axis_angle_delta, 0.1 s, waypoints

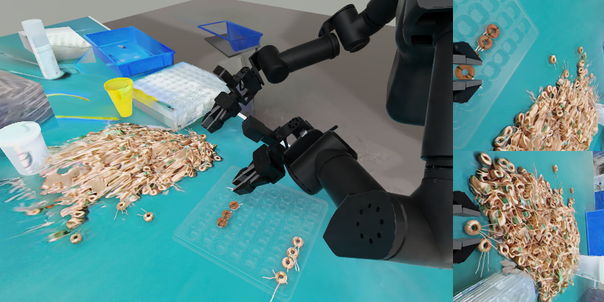R 506 -28 41, 40 71 -57, 86 -50 -2, 29. L 298 201 57, 61 31 -73, 49 -87 4, 19. Camera 110 691 590, 33 -71 -63, -91 -42 0

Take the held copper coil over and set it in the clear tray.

right position: 0.3 0.2 -0.6; rotation: -0.76 -0.60 0.25 0.6; gripper: 2.9
left position: 0.0 0.0 -0.6; rotation: 0.87 -0.20 -0.45 3.5; gripper: 0.7
